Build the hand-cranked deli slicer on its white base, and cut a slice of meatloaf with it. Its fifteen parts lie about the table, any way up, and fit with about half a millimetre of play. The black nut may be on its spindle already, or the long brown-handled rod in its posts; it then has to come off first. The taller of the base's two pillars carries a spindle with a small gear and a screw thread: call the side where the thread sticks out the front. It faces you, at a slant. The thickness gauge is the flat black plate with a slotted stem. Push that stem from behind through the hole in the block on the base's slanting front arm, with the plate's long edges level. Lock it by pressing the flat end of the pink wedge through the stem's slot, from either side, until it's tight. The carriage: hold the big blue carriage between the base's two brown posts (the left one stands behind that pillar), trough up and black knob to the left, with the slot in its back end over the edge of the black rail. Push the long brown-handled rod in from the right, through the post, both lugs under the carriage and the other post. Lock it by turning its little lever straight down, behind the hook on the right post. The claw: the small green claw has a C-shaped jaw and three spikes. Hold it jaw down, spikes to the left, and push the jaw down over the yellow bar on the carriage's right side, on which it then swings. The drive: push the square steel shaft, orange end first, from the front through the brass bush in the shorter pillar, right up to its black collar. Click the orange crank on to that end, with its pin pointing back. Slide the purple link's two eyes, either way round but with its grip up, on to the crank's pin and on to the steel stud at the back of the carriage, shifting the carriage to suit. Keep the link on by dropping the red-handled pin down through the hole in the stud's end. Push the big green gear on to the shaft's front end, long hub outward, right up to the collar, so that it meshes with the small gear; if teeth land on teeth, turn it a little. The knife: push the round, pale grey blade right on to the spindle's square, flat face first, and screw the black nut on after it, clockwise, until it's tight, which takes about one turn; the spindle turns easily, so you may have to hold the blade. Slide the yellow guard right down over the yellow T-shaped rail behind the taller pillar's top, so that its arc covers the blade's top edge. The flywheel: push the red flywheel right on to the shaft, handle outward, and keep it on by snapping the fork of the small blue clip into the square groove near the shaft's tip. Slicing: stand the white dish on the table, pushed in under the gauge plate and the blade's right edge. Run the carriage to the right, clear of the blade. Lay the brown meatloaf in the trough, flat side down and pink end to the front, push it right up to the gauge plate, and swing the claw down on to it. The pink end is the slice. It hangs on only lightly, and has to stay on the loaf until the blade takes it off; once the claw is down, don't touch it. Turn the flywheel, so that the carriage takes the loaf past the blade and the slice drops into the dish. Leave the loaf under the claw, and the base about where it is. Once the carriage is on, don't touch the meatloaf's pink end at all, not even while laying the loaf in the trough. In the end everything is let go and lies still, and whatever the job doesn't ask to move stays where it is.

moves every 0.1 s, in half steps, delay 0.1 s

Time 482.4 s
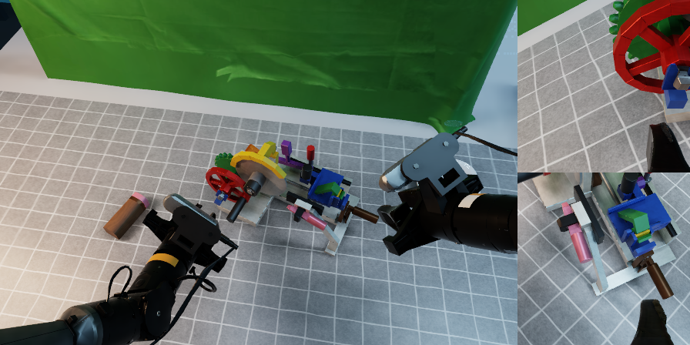C555 R547614323466578553575488565031 L475640330523547585582537457022

R436560586497432517500 L455506484463496507500
R440560577503436520500 L466504490466498502500
R446550552505456517500 L485498495475502496500
R453542535502474512500 L499490496483506493500
R466522514501488508500 L526480499493512485500
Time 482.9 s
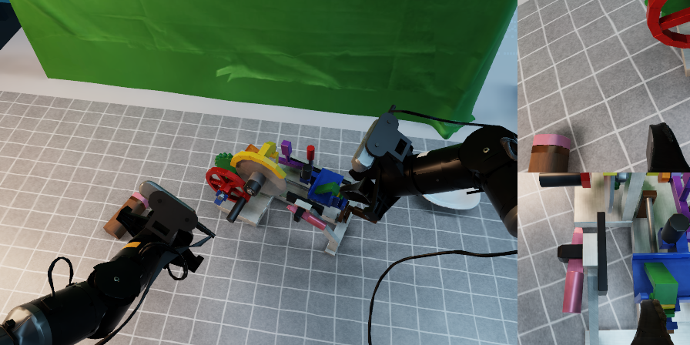C555 R538627338444574537550494586031 L468639328518562576582532454022

R476504504501492506500 L547472502502518479500
R482496499501494504500 L559474498504520477500
R486494500 L563478491502524475500
R486496498 L558488484496524478500
R485498496 L553498477491524481500
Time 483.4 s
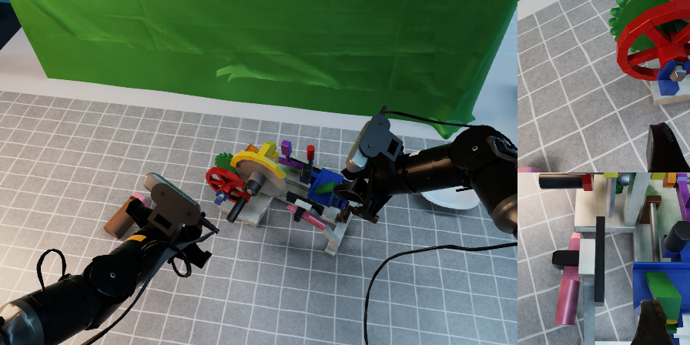C555 R536628339443573536548494588031 L477634328535558574580522444022

R487500496 L540508473486520488500
R487500496 L529516469483516493500
R487500496 L515522469479512498500
R487500496 L507526470478508500500
R487500496 L496528474479504506500
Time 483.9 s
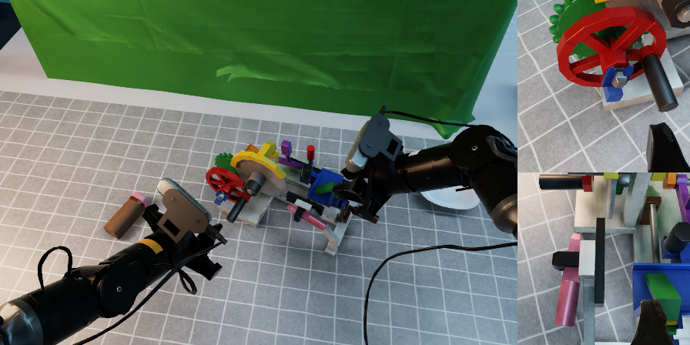C555 R536629339442573536548494588031 L482637323545562564574514434022

R489498498 L484532480481504505500
R494498499 L485522486485498509500
R496498499 L476522490487498508500
R497498496 L482516491490492510500
R497498496 L472520493491490516500
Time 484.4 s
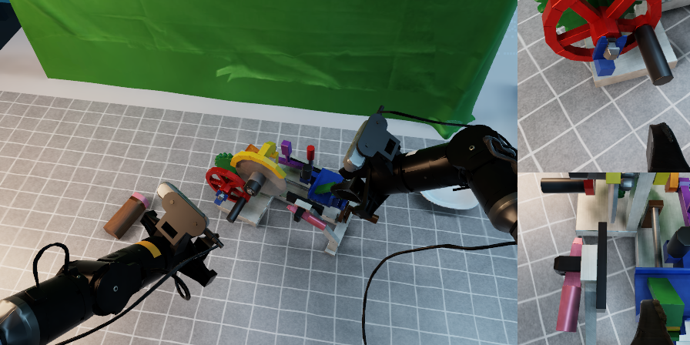C555 R535629339442573536547495588031 L480640321543568559573511433022

R497498496 L465518498493484517500
R498498498 L464512504497484517500
L456508514501480518500
L440492531507474519500
L427480545514468520500
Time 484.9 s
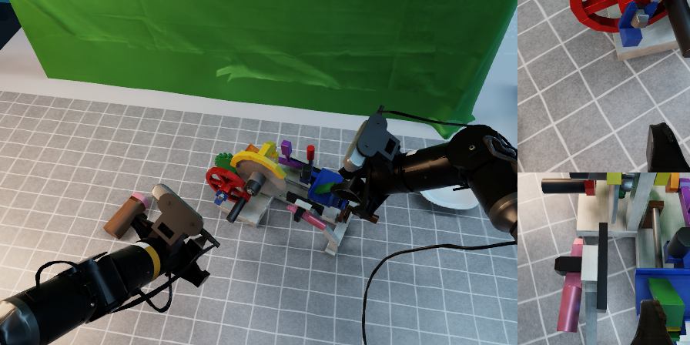C555 R535628339442573536547495588031 L474642322533572561577517438022

L412476552508466521500
L400476554500466522500
L378488548486464527500
L364504538475462531500
L357522519458466530500
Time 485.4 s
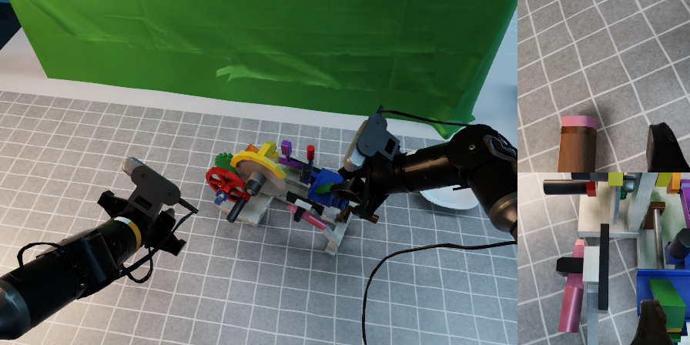C555 R535628339441573535547495588031 L455636333507574567585531457022

L356532503446468526500
L383534484440480515500
L410532471440488504500
L442526468446496495500
L462520466453502488500
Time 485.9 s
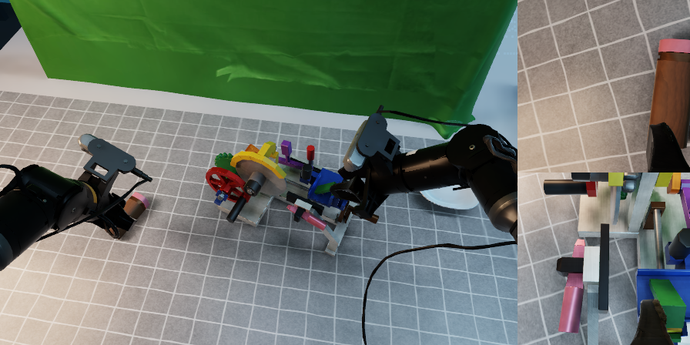C555 R535628339441573535547495588031 L433639333491592539587526459022

L478512469461506485500
L487508472466508482500
L494506475470510481500
L498504478474510480500
L501504482481508485500
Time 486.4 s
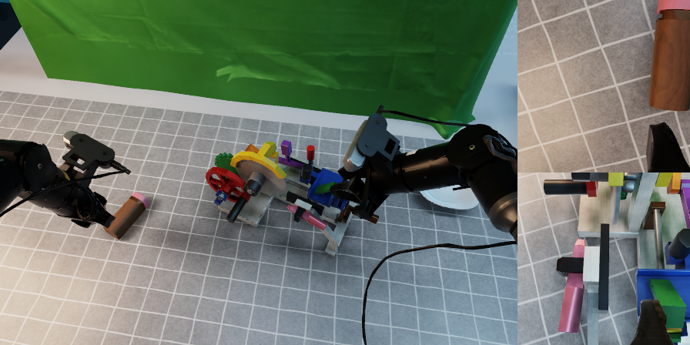C555 R535628339441573535547495588031 L430639331502597523587510452022

L504506485486504490500
L502508487489502496500
L502510487491500497500
L500510488491500497500
L500508488491500497500
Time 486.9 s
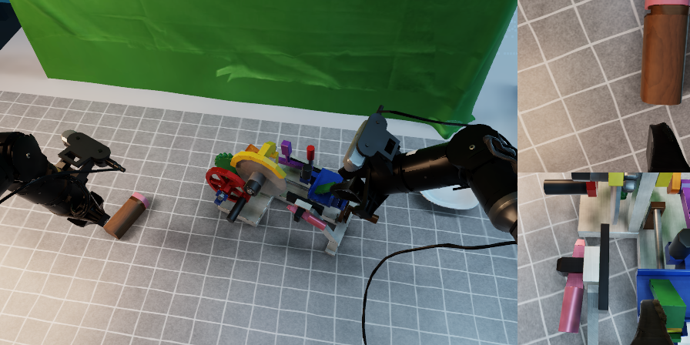C555 R535628339441573535547495588031 L430638330506598520586505449022

L500508488491500497500
L500508488491500497500
L500510488491500497500
L500510488491500497500
L501508492493500497500
L501506494493500497500
L503506493493500497500
L503506491
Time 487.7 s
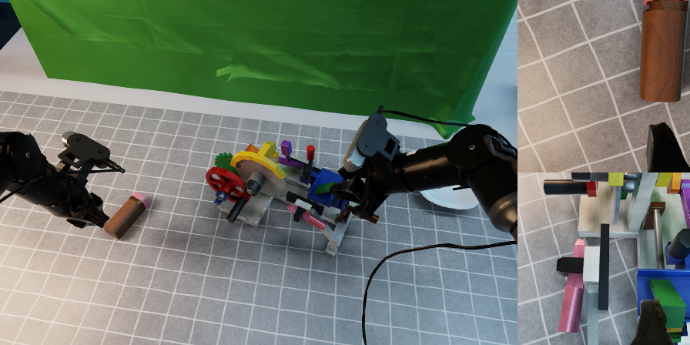C555 R535628339441573535547495588031 L430639330507598518586503449022

L501506494
L501506494
L501506494
L501506494
L501506494
L501504494
L501502496
hold
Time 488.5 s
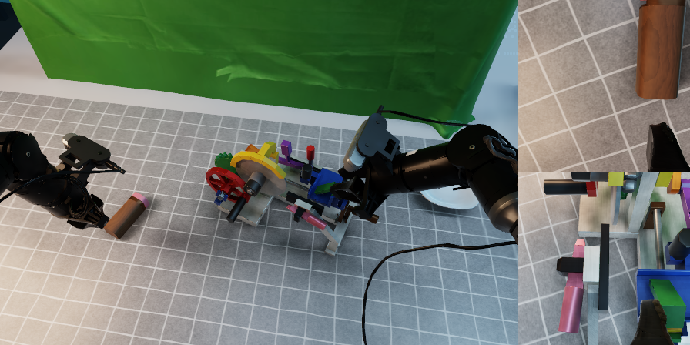C555 R535628339441573535547495588031 L430640329508598516586502449022

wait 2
R491512506
R470532515
R463540521
R473530517
R490512514
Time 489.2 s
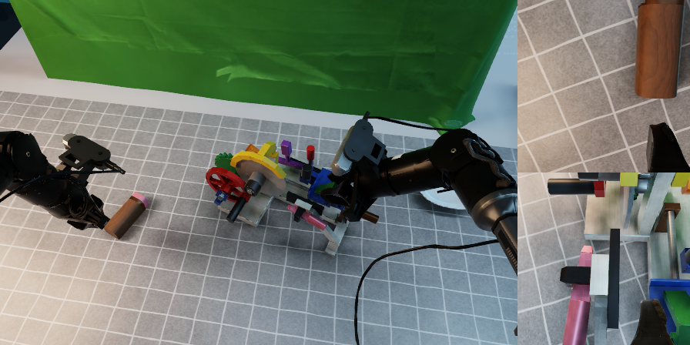C555 R529634340440574532545498589031 L430640329508598516586501449022

R500500512
R504498510
R504498510
R504498510
R504498510
R504498510
R504498510
R503498508
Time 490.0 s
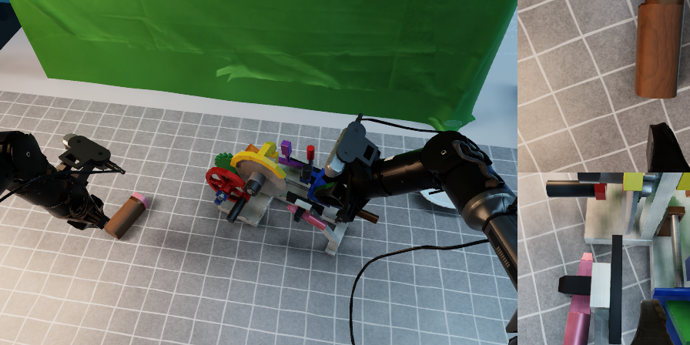C555 R529634340440573533545497589031 L430640329508598516586501449022

R503498504
hold
hold
hold
R500500502500500500495
R501500504500500500495
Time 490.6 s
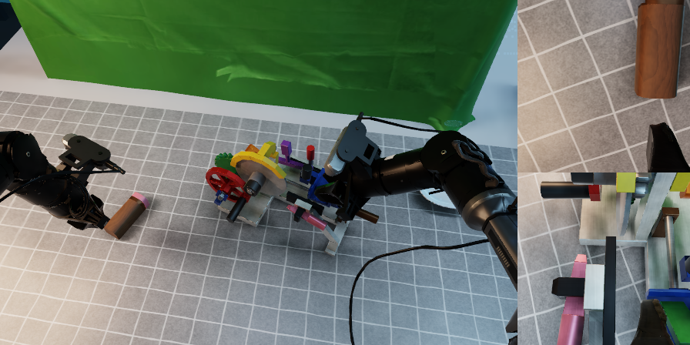C555 R529634341441573534546496589029 L430640329508598516586501449022

R501500504500500500495
R502500502500500500495
R502502500500500500495
R502502498498500500495
R502502498498500500495
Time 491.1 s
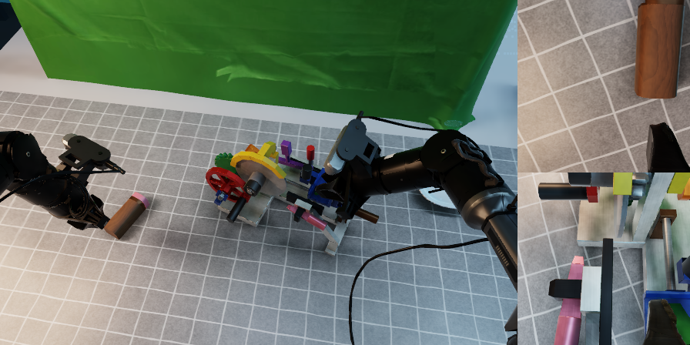C555 R529634342441573535546495589021 L430640329508598516586501449022

R502502498498500500495
R502502498498500500495
R502502498498500500495
R504498497501500504495
R505492495503500508509
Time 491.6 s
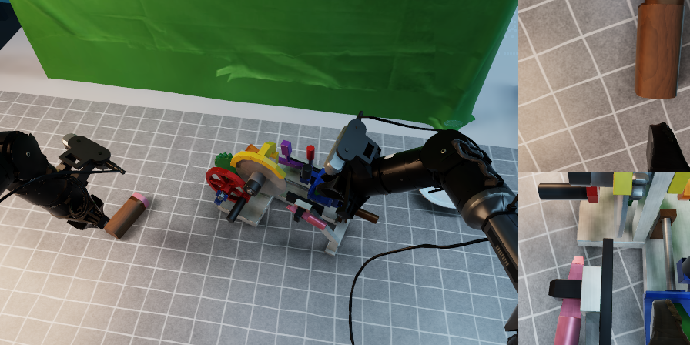C555 R529634342440572535546495589017 L430640329508598516586501449022

R507492493506500509500
R511490492506500511500
R511488492506500511500
R511488492506500509500
R512490490506500509500
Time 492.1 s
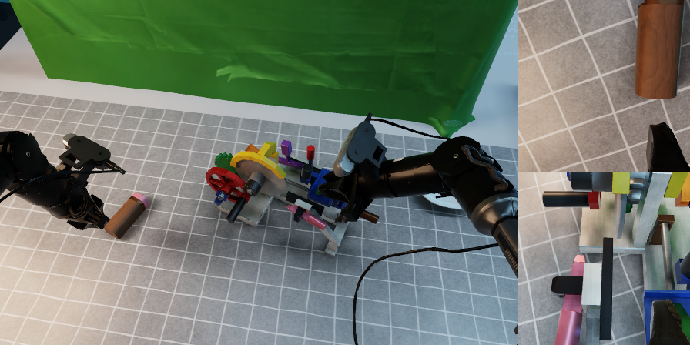C555 R530633341435567536546496589017 L430640329508598516586501449022

R514490489506500509500
R518490489506500511500
R520490488506500511500
R520490486506500509500
R524492486506500509500
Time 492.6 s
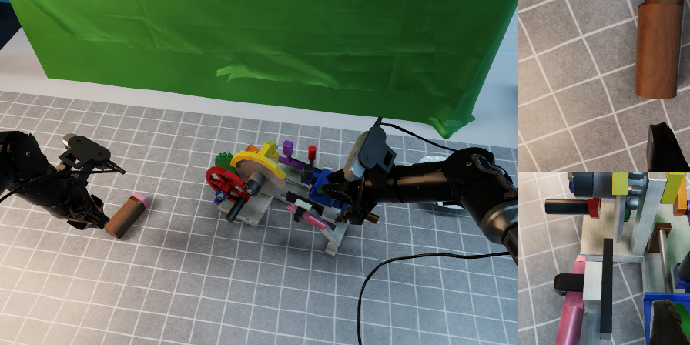C555 R531632341430560539546496589017 L430640329508598516586501449022

R524494486506498509500
R500500500500500500500
R500500500500500500500
hold
hold
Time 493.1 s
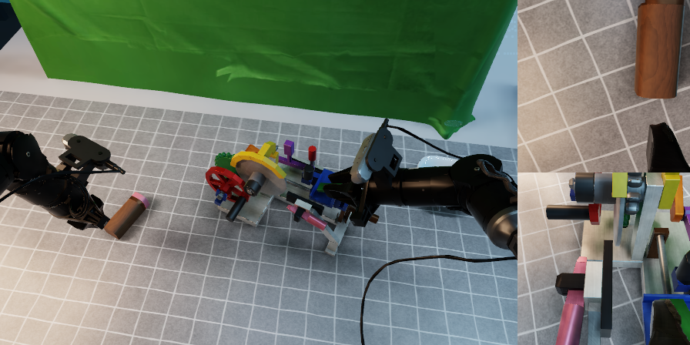C555 R532632340428557540547496588017 L430640329508598516586501449022

hold
hold
hold
hold
hold
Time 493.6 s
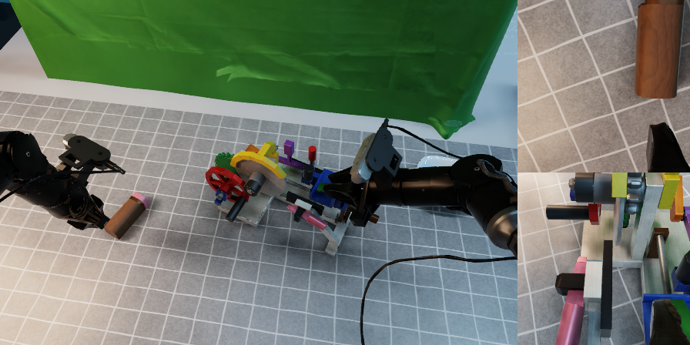C555 R532632340428557540547496588017 L430640329508598516586501449022

hold
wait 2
R502500498500500500514
R502500498500500500495
R504498497502500500495
R501496496504498501495
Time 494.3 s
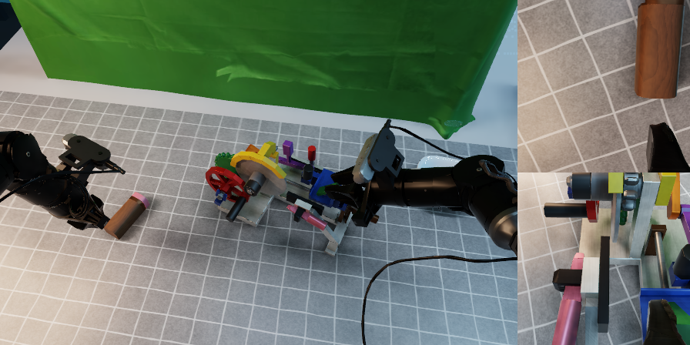C555 R533632340428557541547496588017 L430640329508598516586501449022

R503494493505498503495
R505494493503498506495
R507494493503500508495
R509492492503500508514
R512494490501500508495
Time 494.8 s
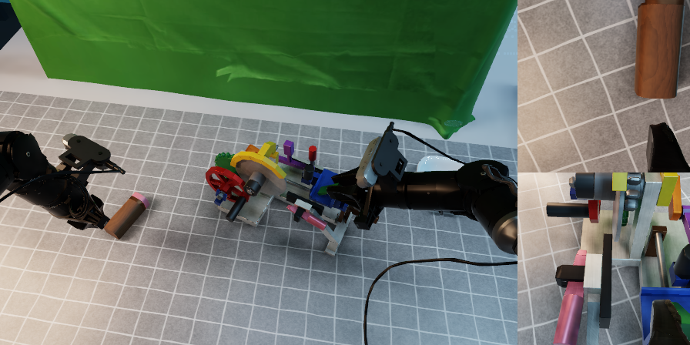C555 R533632340427554542547495588019 L430640329508598516586501449022

R512494490501498508495
R502496489501496508495
R505498493503498508495
R507498493503498508495
R508500490501498508495
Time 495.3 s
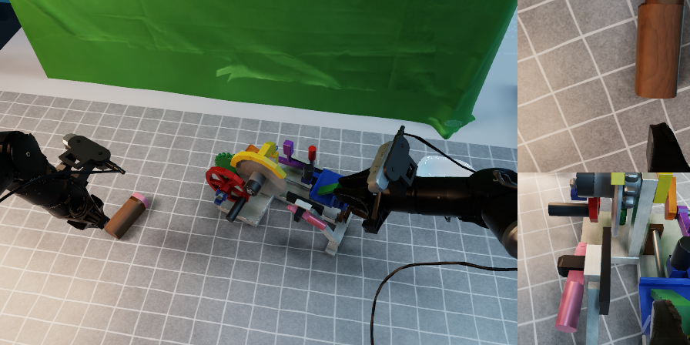C555 R536632339425550543546494588017 L430640329508598516586501449022

R508502490501498508514
R510504490502498510495
R510508490502498510495
R501506492502498510495
R494508491502496510495
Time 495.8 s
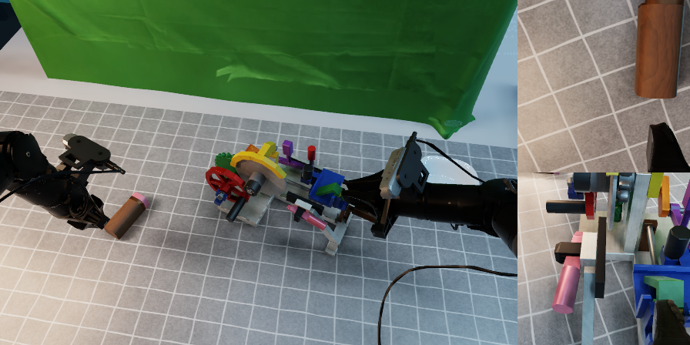C555 R539632338424547545548494588014 L430640329508598516586501449022

R493510493500496510495
R500500500500500500495
R500500500500500500495
R498500498500500500495
hold
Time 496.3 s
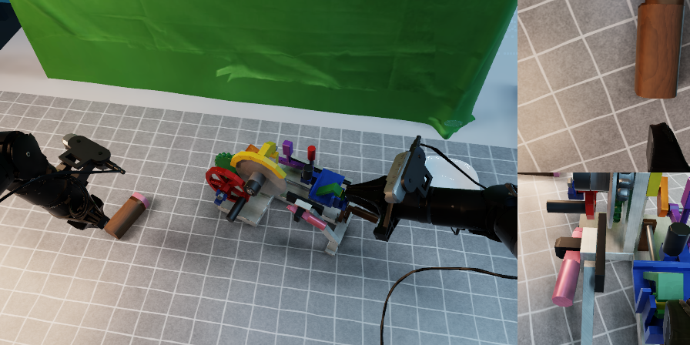C555 R540633338423545545548493588000 L430640329508598516586501449022

R496500499
R494498499
R494498499500500500514
R494498501
R494500501500500500496
R494500499500498500495
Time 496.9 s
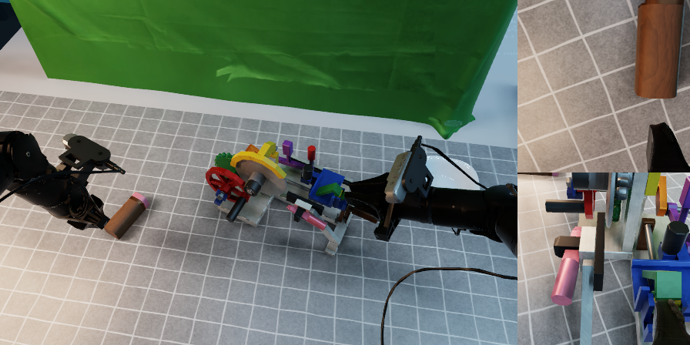C555 R540633338423545546548493587003 L430640329508598516586501449022

R494500499498498500496
R494500499
R494498499
R494498499
R491488495497498494506
R488476492494498487500
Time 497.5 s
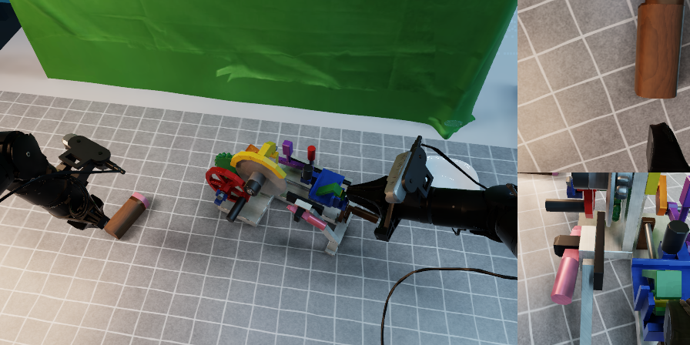C555 R540633337423546545548493588000 L430640329508598516586501449022

R479464498487498474500
R470456503484500466500
R462464513481502463500
R460476517482504465500
R467486518485506470500
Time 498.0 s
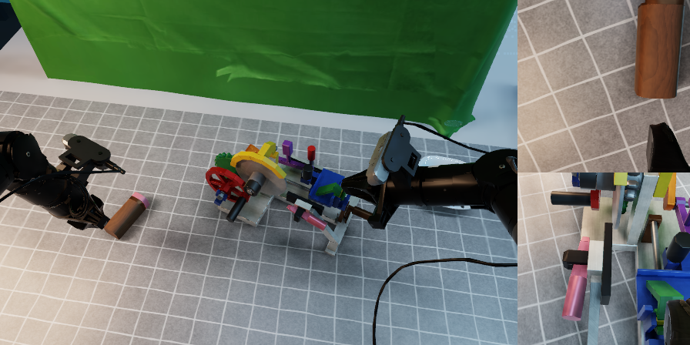C555 R537627338433563540545491589000 L430640329508598516586501449022

R472502515486506476500
R473514511485504482500
R475518506487502484500
R477516506487500486500
R482512503492500491500
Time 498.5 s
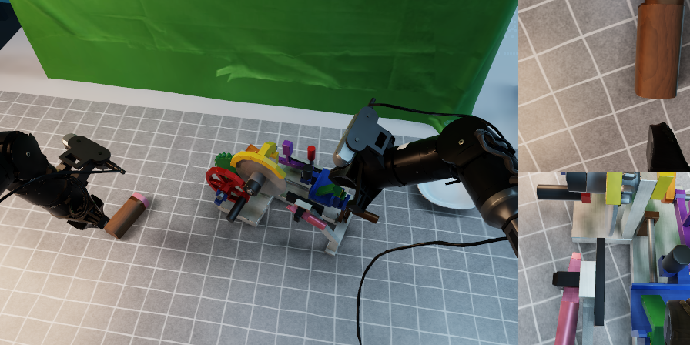C555 R533626341446575537547490588000 L430640329508598516586501449022

R484514501493500493500
R486516500493500495500
R486518502495500493500
R486514502495500495500
R488510502
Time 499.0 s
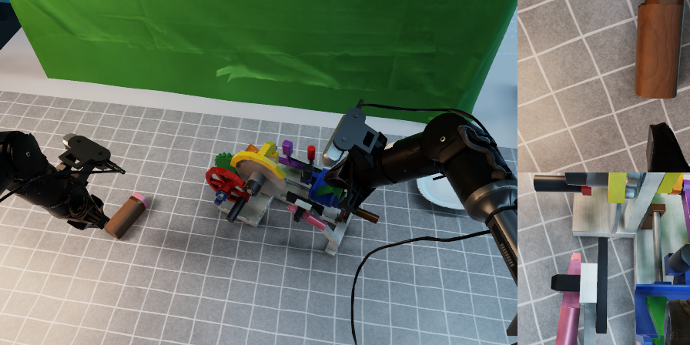C555 R531629341450580534547491588000 L430640329508598516586501449022

R490504500
R490502500
R490502500
R490502500
R490502500
R489502498
R491502497
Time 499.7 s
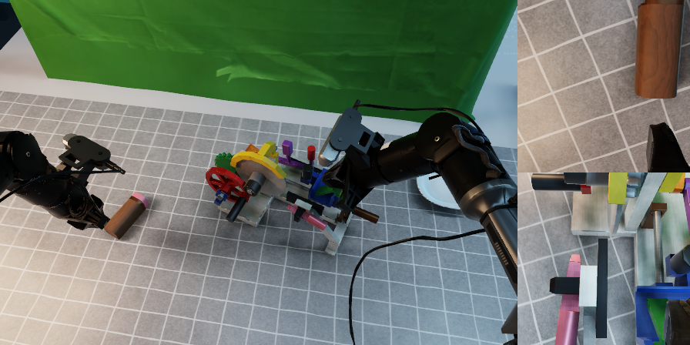C555 R530629342450580534547491588000 L430640329508598516586501449022

R494502499
R496502499
R496502499
R496502499
R496502499
R494502499
R494502499
R496502499
R496502499
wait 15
R500502498
R501504496
R503506495
R505510493
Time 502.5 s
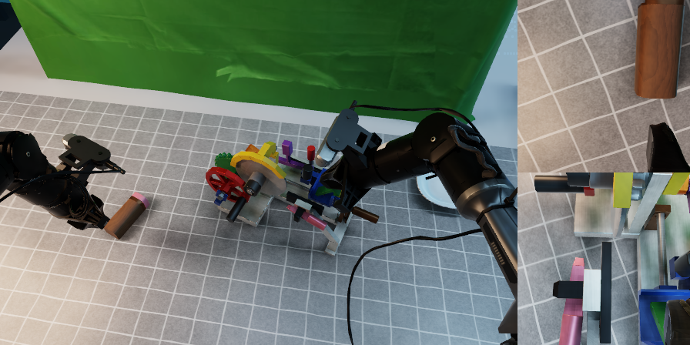C555 R530630341451580533547492588000 L430640329508598516586501449022

R507510493
R509508494
R510504496
R510500498
R512500500
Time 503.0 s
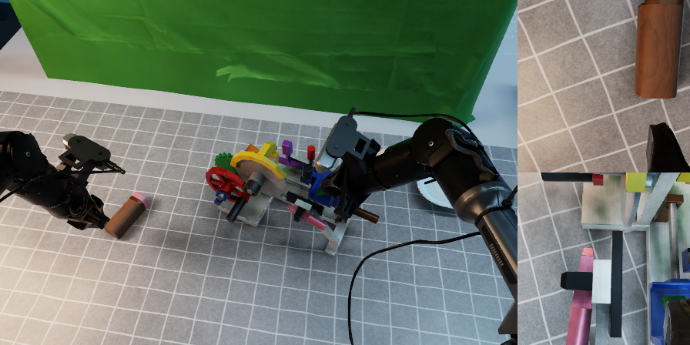C555 R530632339451581531545494589000 L430640329508598516586501449022

R514502500
R514502500
R512502500
R510504500
R510504500
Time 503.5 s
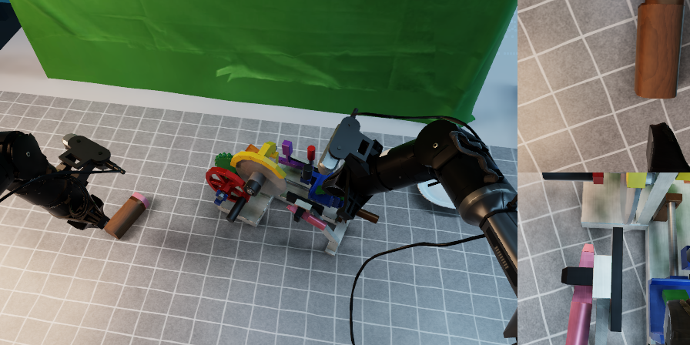C555 R531632339450581532545493589000 L430640329508598516586501449022

R511504502
R511504502
R508504501
R508504501
R510504500
R510504500
R511504502
R511504502
R510504500
R510504500
R508504501
R509504503
R511504502
R510504500
R510504500
R511504502
R511504502
R508504501
R508504501
R511504502
R511504502
R513502502500502502500
R515502504503502504500
R517500503505500507500
R517500503506500509500
R517500503506500511500
R517498503508502511500
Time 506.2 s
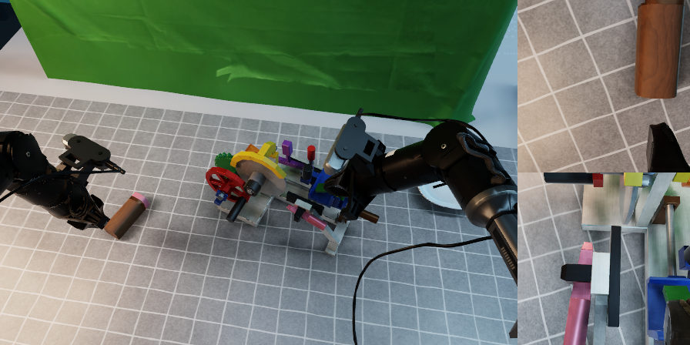C555 R531631339446577533545494589000 L430640329508598516586501449022

R517498503508502511500
R516498501508502509500
R516498501508502509500
R516498501508502509500
R518498499508502511500
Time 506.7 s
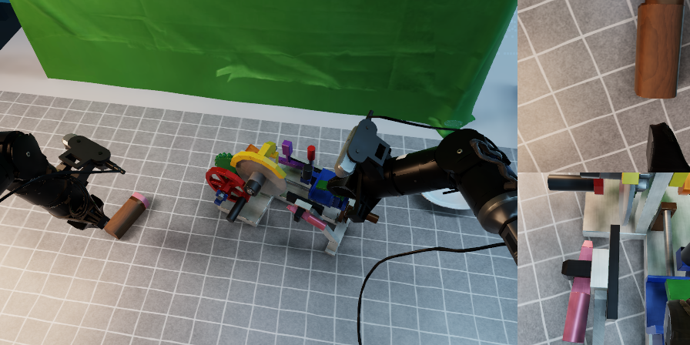C555 R533631339441573534544494589000 L430640329508598516586501449022

R518498499508502511500
R518500499508502511500
R518500499508502511500
R518500497508502511500
R520502497508504509500
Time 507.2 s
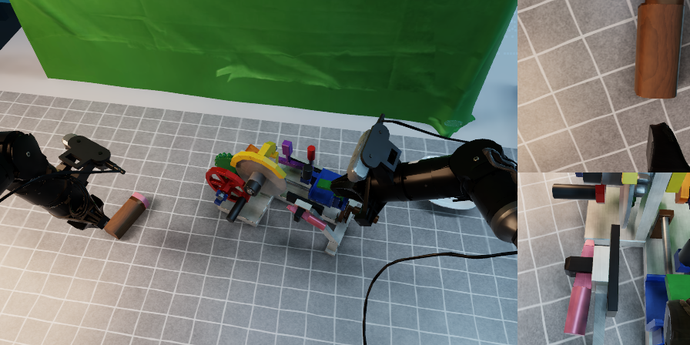C555 R534630338434566537544494590000 L430640329508598516586501449022

R520504497508504509500
R519504495508502509500
R517506495508502511500
R517508495506502511500
R517508495506502509500
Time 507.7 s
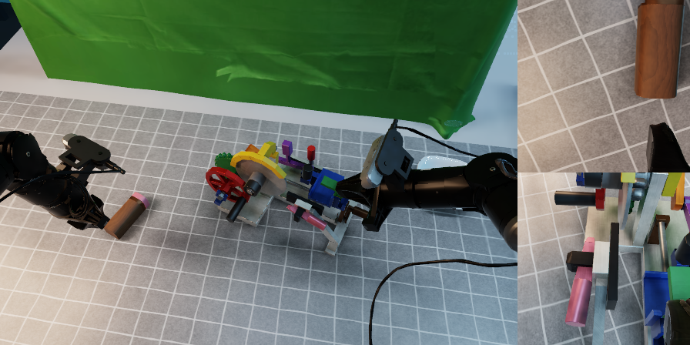C555 R536630337430559540545493589000 L430640329508598516586501449022

R519510493506502509500
R515510493503502506500
R511510494
R507508495
R505508495
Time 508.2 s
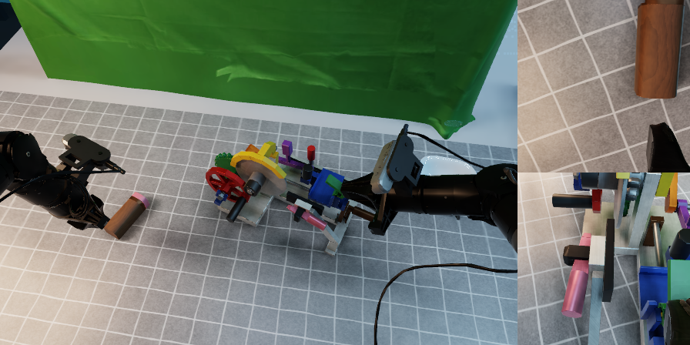C555 R538630337428555542545492589000 L430640329508598516586501449022

R505508495
R505508495
R504506497
R502504498
hold
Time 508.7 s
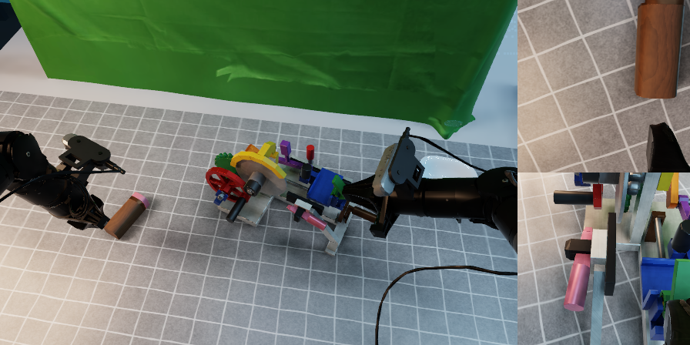C555 R538631336428556542546493589000 L430640329508598516586501449022

hold
hold
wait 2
R502502500506500509500
R506508499509500515500
R513506496509500515500
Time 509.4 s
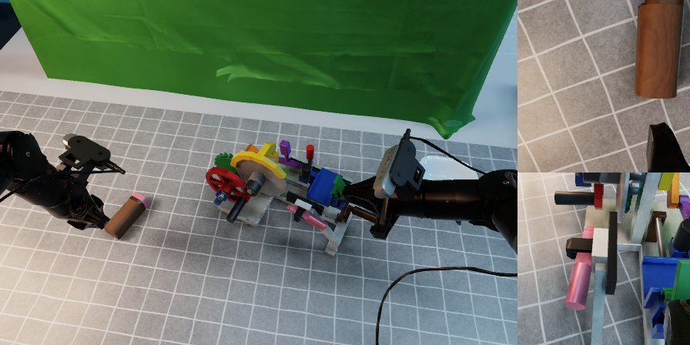C555 R539631336426552543546492588000 L430640329508598516586501449022

R519504493506498511500
R520496488501498504500
R518490487
R514486485498498498500
R511484484495498497500
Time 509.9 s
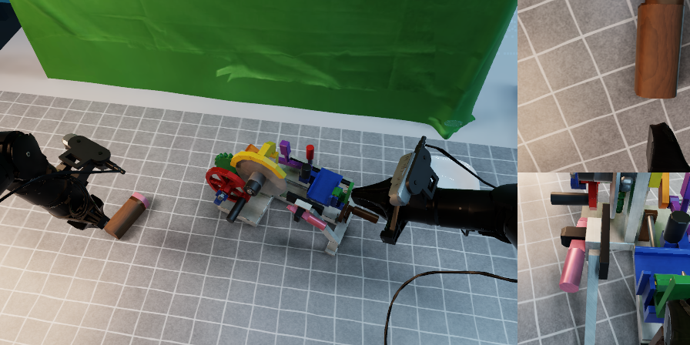C555 R543632335425549545547491588000 L430640329508598516586501449022

R512484486495498497500
R510486486
R508486490497498496500
R509484492
R505486493
